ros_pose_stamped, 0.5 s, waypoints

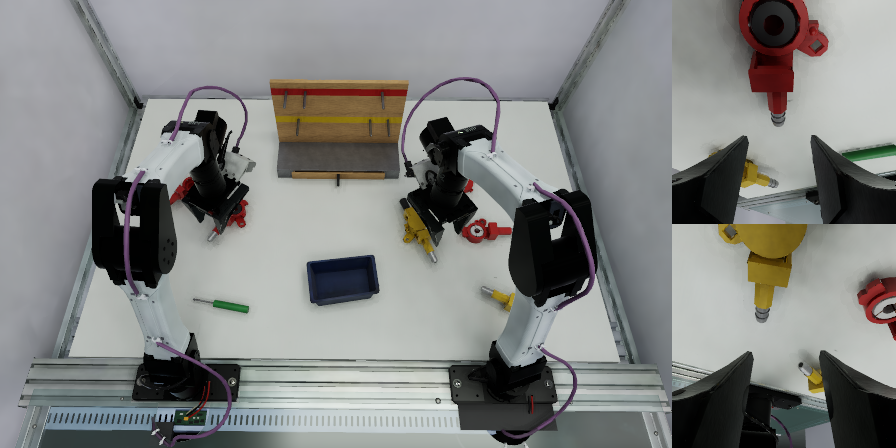R 291 -211 89, -2 3 -100, 51 -86 -3, 54. L 328 290 68, 1 -1 -100, -50 -87 1, 54. Camera -174 16 938, 50 0 -87, 1 -100 0
right_pose: {position: {x: 0.2911, y: -0.2111, z: 0.0893}, orientation: {x: -0.964, y: -0.264, z: 0.004, w: 0.015}}
right_gripper: {position: 0.0544}
left_pose: {position: {x: 0.3282, y: 0.2900, z: 0.0682}, orientation: {x: 0.966, y: -0.258, z: 0.007, w: 0.005}}
left_gripper: {position: 0.0539}

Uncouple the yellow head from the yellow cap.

right_pose: {position: {x: 0.2963, y: -0.1869, z: 0.0810}, orientation: {x: -0.985, y: -0.171, z: -0.003, w: 0.011}}
right_gripper: {position: 0.0545}
